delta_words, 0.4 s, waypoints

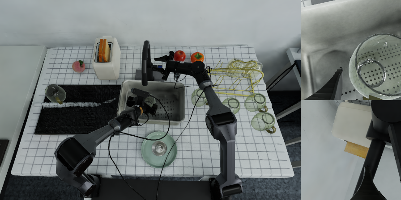R 9 735 546, -86 31 40, -29 34 -89, 39. L -48 838 380, 23 74 63, 94 0 -34, 99. Camera 937, -2 91 42, 100 2 0

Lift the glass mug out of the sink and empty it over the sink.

R right 22 up 14 away 27 tipnear 1 cw 6 tipleft 4 close 1 L right 8 down 10 away 14 tipright 1 open 1
